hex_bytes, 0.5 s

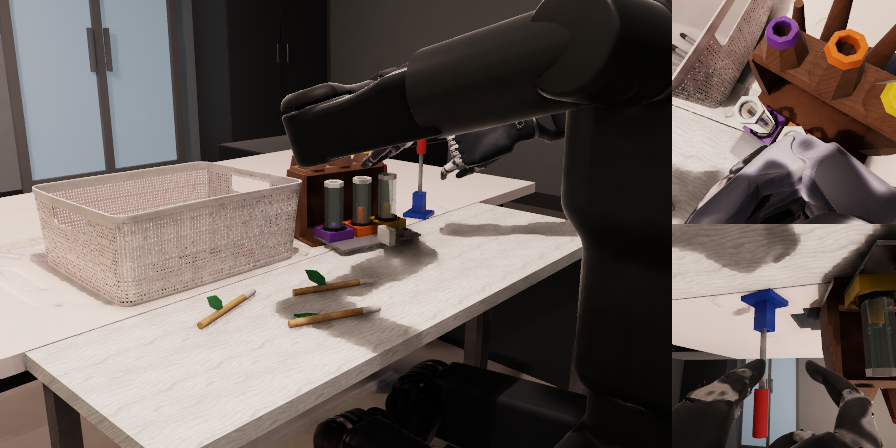R 210 248 1168, -41 62 67, -85 1 -53, 29, tips 7 94 170, 8 145 179, -12 101 122, -23 102 122, -37 101 124. L 56 218 1122, -53 84 15, 40 8 91, 21, tips 29 111 162, 31 157 167, 30 111 106, 50 114 101, 65 118 97. Camera 357, 0 28 96, 100 0 0

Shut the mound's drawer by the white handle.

8A4AEB7E27FC8117F19F780080080080080080080080080080080080080080080088659A7537DD6A57A2AAF8017F4803801812804800800800800800800800800800
